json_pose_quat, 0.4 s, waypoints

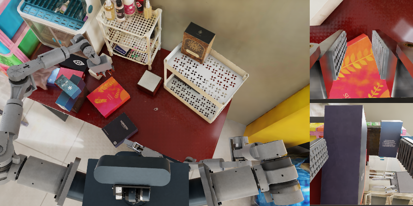R 182 105 59, 42 90 -12, 5 11 99, 74. L 558 239 94, 16 -5 -99, 29 -95 10, 28. Camera -40 -48 1334, 33 1 -94, 4 -100 0
{"right": {"position": [0.182, 0.105, 0.059], "rotation": [0.144, 0.159, 0.732, 0.647], "gripper": 0.074}, "left": {"position": [0.558, 0.239, 0.094], "rotation": [0.038, 0.985, 0.150, 0.077], "gripper": 0.028}}

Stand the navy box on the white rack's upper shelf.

{"right": {"position": [0.197, 0.142, 0.026], "rotation": [0.152, 0.165, 0.719, 0.658], "gripper": 0.076}, "left": {"gripper": 0.030}}
